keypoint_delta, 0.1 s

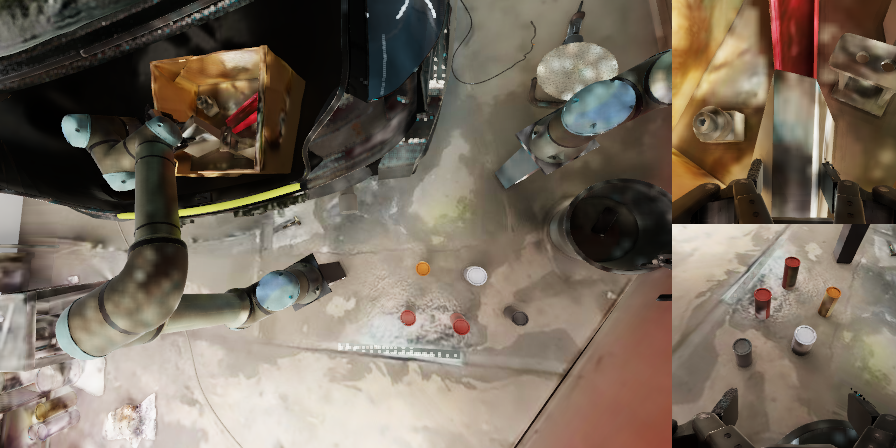R 597 946 -84, -57 81 -17, -42 -10 90, 87. L -722 741 389, 15 92 35, 39 27 -88, 50. Camera 1444, -27 96 9, 96 27 0

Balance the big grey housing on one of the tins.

R500500500502501496498500504 L500488500484488535515509465
